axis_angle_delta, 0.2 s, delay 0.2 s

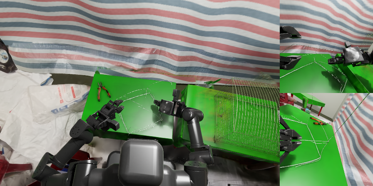R 529 -110 103, 47 74 -49, 28 -64 -71, 3. L 443 124 260, 67 -65 -35, -47 -2 -88, 44. Camera 15 4 1340, 43 0 -90, 2 -100 1

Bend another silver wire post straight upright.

right position: 0.0 0.0 0.0; rotation: -0.01 -0.70 -0.72 0.1; gripper: 0.0
left position: 1.2 -0.2 -0.1; rotation: 0.77 -0.59 -0.24 3.8; gripper: 4.5
